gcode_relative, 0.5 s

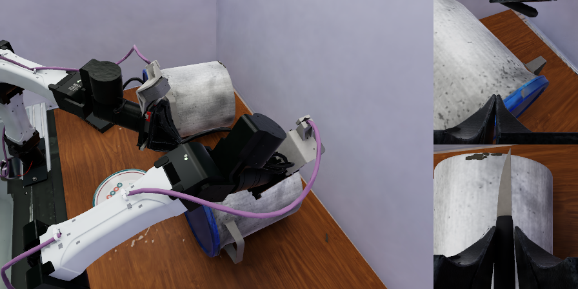R 565 -226 290, 80 24 -55, 6 -94 -33, 17. L 419 -108 309, 75 -63 -19, -60 -77 21, 0. Camera 319 -508 786, 26 60 -75, 92 -40 0

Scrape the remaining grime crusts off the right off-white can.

T1 G91 G1 X1.3 Y0.1 Z1.4 A0.4 B-0.2 C0.1 S0.0
T2 G91 G1 X-0.1 Y-0.2 Z0.2 A0.0 B0.2 C-0.1 S0.0
